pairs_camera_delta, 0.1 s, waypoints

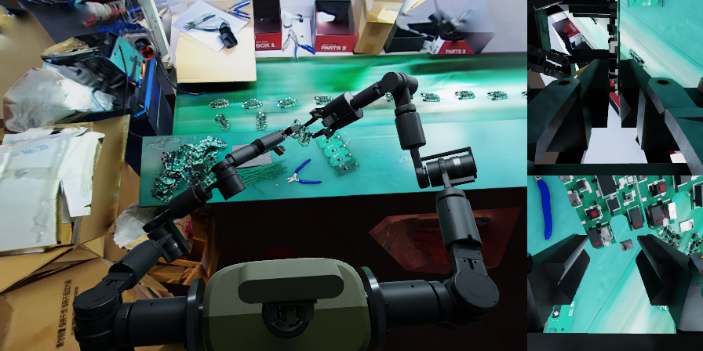R 177 -168 1204, -55 28 79, -58 -81 -11, 38. L 103 -157 1156, 66 -38 64, -56 32 76, 7. Camera 1184, 0 -40 -92

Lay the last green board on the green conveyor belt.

R: position x=+0 y=+0 z=+0 rotation rx=+0.5 ry=+0.3 rz=+0.3 grip=-6 | L: position x=+0 y=+0 z=+0 rotation rx=+1.2 ry=-2.4 rz=+1.6 grip=-7
